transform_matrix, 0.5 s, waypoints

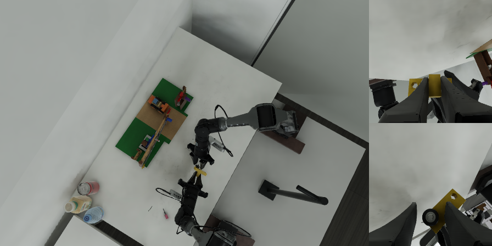R 255 63 70, -29 59 -75, -88 13 45, 34. L 237 109 65, 18 -83 -53, 96 2 29, 14. Camera 291 131 1440, 8 -14 -99, -86 -50 0
right matrix: -0.365 -0.884 -0.293 0.255 -0.795 0.131 0.593 0.063 -0.486 0.449 -0.750 0.070; gripper: 0.034
left matrix: 0.234 0.956 0.179 0.237 0.564 0.017 -0.826 0.109 -0.792 0.294 -0.534 0.065; gripper: 0.014

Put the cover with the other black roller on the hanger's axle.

right matrix: -0.354 -0.885 -0.304 0.251 -0.799 0.117 0.590 0.045 -0.487 0.451 -0.748 0.074
left gripper: 0.000
